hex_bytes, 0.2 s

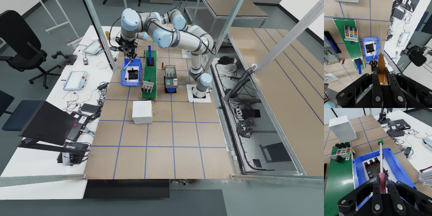R -313 858 1075, -15 81 -57, -94 7 34, 20. L -231 491 753, -33 78 52, -94 -34 -8, 24. Camera 1032, 4 87 49, 100 -5 0

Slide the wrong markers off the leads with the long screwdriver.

800800800800800800FF380A7F27AA829827837FFF
